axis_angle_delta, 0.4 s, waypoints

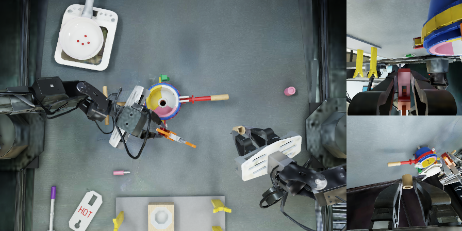R 6 -149 177, 42 44 -80, -36 89 29, 19. L 10 36 113, -37 -78 -50, 91 -42 0, 17. Camera 0 7 849, 7 0 -100, 0 -100 0

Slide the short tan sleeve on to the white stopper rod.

right position: -2.4 6.3 6.3; rotation: 0.13 -0.58 0.80 38.0; gripper: 0.6
left rotation: 0.16 -0.78 0.61 0.1; gripper: 0.2
